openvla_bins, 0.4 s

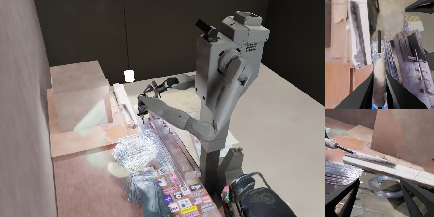R -117 -89 2217, -87 48 -6, -43 -71 56, 89. L -144 37 2048, -9 41 91, 98 -12 15, 22. Camera 1318, 0 -83 -56

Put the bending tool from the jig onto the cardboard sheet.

128 128 128 128 128 128 252 85 123 145 128 124 125 0
